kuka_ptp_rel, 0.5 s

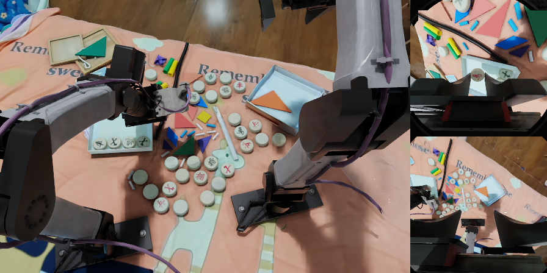R joints -11 86 111 -88 -4 -9, 276 -253 319, 45 -2 -89, -2 -100 1, 87. L joints -27 86 47 -24 7 70, 300 70 62, 34 -30 -89, -92 7 -38, 36. Camera -123 4 716, 43 -11 -90, -24 -97 0

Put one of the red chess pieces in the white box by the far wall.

L: PTP_REL {A1 2.06, A2 2.51, A3 0.52, A4 1.67, A5 1.31, A6 6.24}
L: GRIP(0.0)
